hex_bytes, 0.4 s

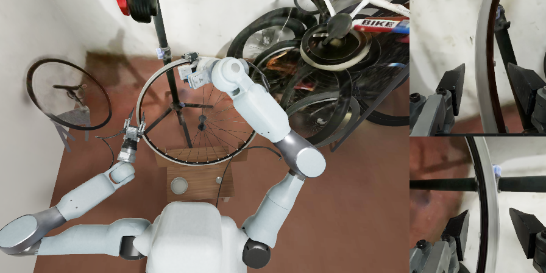R -84 568 594, -52 50 70, -23 -87 44, 45. L -314 755 480, 15 -20 97, 95 30 -9, 45. Camera 1130, 0 91 42, 100 0 0

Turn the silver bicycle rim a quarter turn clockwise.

8047FB8F08158068059498008028F680680E7EB941
